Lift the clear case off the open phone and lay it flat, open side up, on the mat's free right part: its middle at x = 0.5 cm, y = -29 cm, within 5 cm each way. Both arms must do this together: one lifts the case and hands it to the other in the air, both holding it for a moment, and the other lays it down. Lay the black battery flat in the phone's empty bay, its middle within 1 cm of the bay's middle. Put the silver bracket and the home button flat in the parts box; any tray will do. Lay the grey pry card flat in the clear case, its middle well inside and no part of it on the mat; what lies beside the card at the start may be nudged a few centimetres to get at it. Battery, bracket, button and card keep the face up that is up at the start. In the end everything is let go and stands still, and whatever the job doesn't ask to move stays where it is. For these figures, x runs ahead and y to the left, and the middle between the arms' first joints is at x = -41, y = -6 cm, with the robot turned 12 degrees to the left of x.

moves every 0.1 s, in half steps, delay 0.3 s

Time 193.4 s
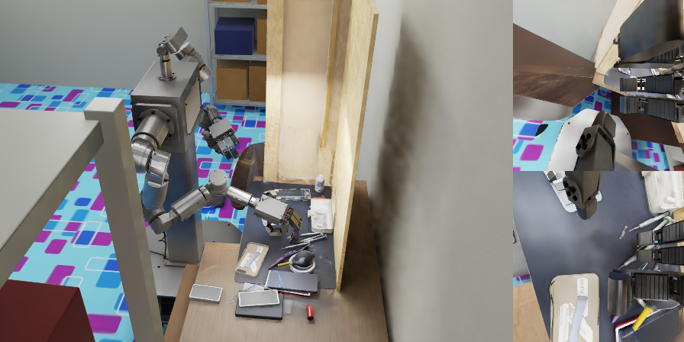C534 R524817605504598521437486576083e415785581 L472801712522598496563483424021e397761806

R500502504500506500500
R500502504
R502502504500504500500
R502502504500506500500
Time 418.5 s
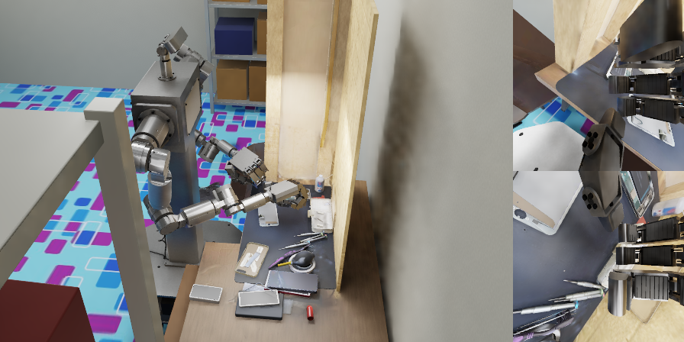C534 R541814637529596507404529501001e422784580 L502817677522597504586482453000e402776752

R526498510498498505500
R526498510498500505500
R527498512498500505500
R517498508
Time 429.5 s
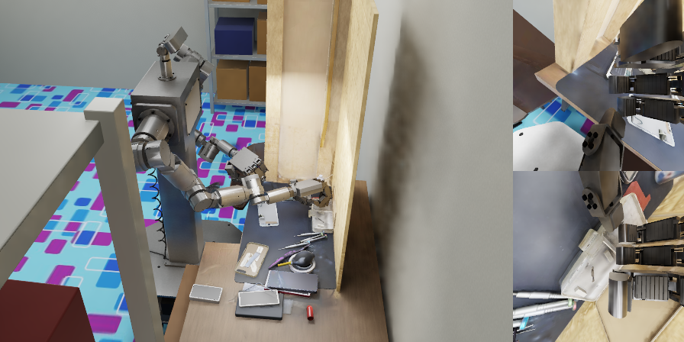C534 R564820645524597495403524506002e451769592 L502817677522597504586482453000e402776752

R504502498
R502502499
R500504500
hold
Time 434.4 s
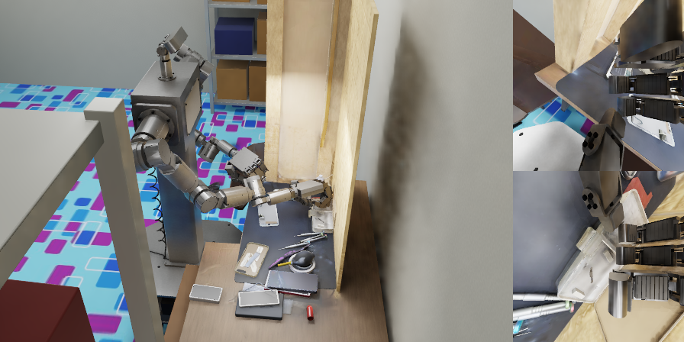C534 R565821645524597495403524506001e455767589 L502817677522597504586482453000e402776752

hold
hold
hold
hold
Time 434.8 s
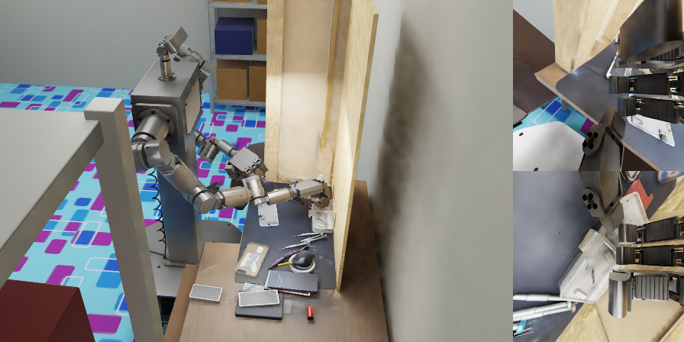C534 R564821645524597495403524506001e454768589 L502817677522597504586482453000e402776752

hold
R504502500500500500509
R508502499500500500509
R512500497499500498505
R514500498
R512498497
R509498496
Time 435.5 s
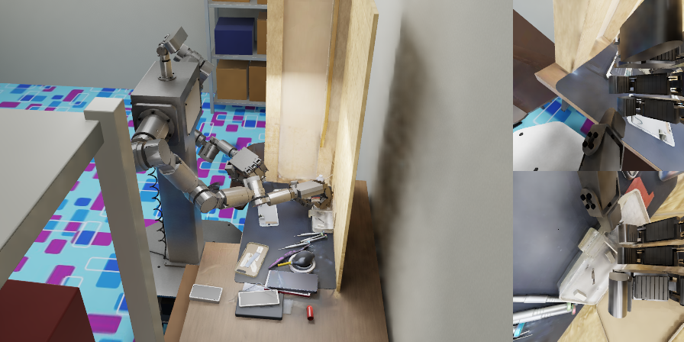C534 R565822645523597496403524506006e455767589 L502817677522597504586482453000e402776752

R506500499
R502498499
hold
hold
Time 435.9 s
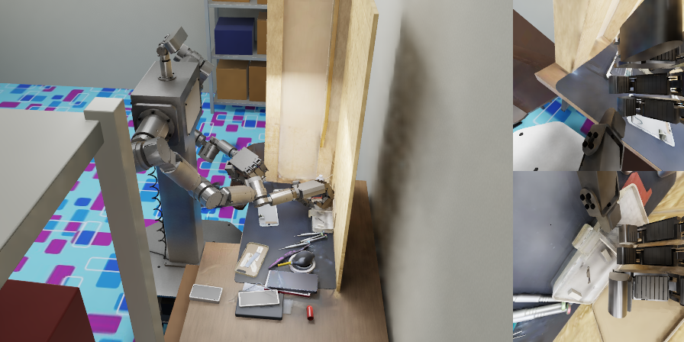C534 R567822645524597496403525505006e459764589 L502817677522597504586482453000e402776752

R500496500500500500508
R498492501500500500508
R495486502500500500513
R492482501500500500512
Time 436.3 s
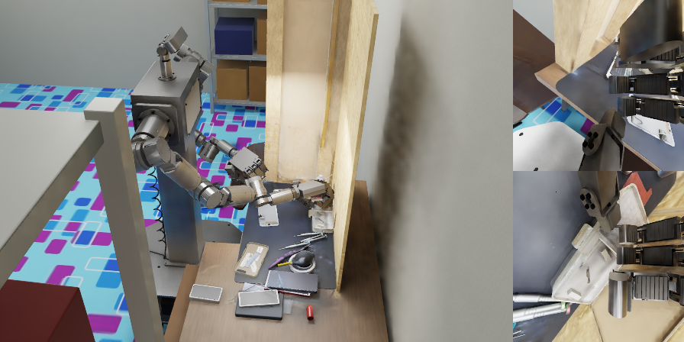C534 R567822645524597496403524505006e459764589 L502817677522597504586482453000e402776752

R488476503503502501520
R485472505503502501516
R488486503501500502506e478514501
R496496502e500504491
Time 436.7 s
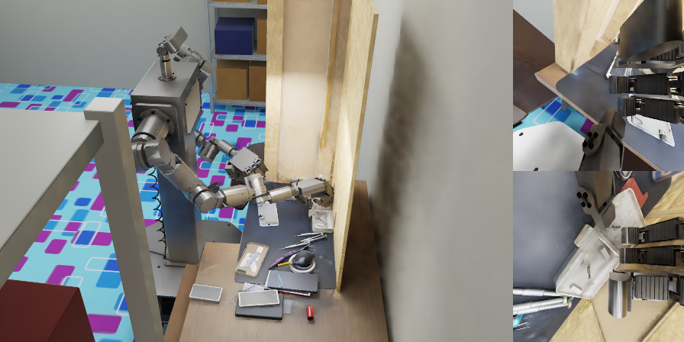C534 R566819645524597495403524505020e455767589 L502817677522597504586482453000e402776752

hold
hold
hold
R495498504
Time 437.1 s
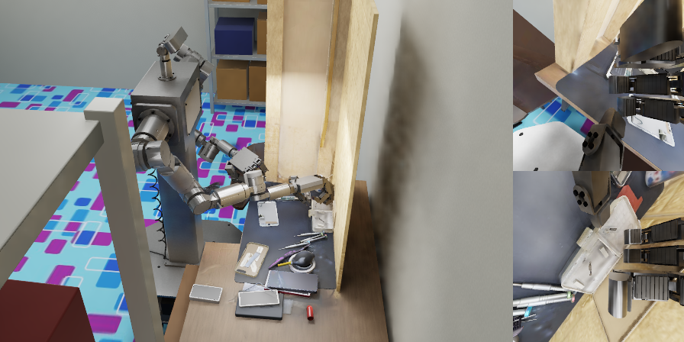C534 R565815645524597495403524506034e449770590 L502817677522597504586482453000e402776752

R493496508
R493496508
R494496505
R494496505
R494496505
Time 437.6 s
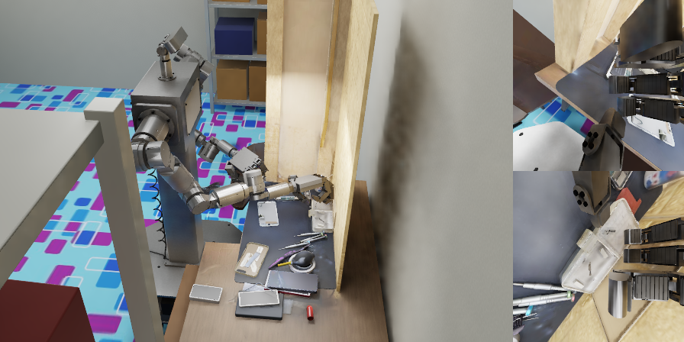C534 R564815645524597495403524506034e448771591 L502817677522597504586482453000e402776752

R494496505
R494496505e497504497
R495498504e498504495
R495498504
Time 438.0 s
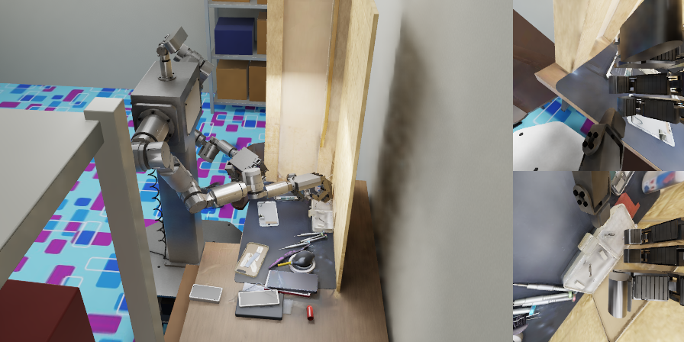C534 R562814646524597495403524506034e446771593 L502817677522597504586482453000e402776752

R495498504
R495498504
R497498503
R497498503
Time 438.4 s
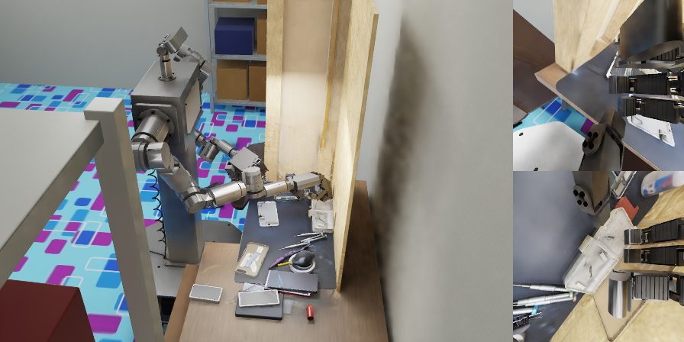C534 R562813647524597495403524506034e445772594 L502817677522597504586482453000e402776752

R496498502
R496498502
R497498503
R497498503e500502496
